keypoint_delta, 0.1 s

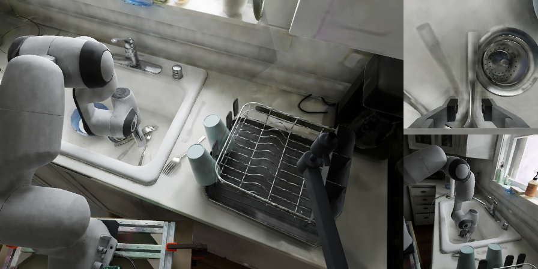R -291 1016 609, 0 100 -2, -48 2 87, 33. Camera 848, 0 86 51, 100 0 0

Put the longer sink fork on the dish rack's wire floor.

R500517506502501500498500508
